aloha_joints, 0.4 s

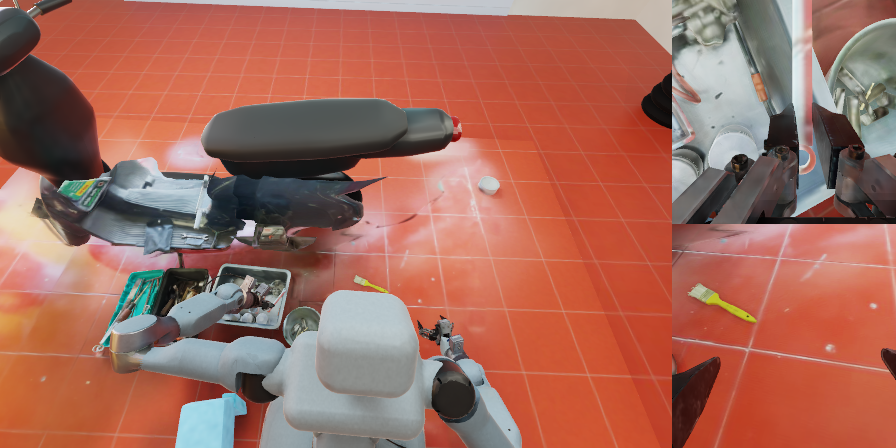R joints -120 49 42 113 33 -2 -8, 303 -334 233, 78 22 -58, 27 -96 0, 101. L joints 24 -5 56 -101 -77 26 11, 320 350 187, 21 -33 -92, -41 -88 23, 12. Camera -81 41 1512, 54 4 -84, 7 -100 1
[0.415, -0.094, 0.969, -1.768, -1.340, 0.456, 0.184, 0.11, -2.092, 0.862, 0.741, 1.975, 0.567, -0.042, -0.131, 1.00]

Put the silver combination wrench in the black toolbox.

[0.440, -0.020, 0.988, -1.713, -1.396, 0.408, 0.225, 0.00, -2.092, 0.862, 0.741, 1.975, 0.567, -0.042, -0.131, 1.00]
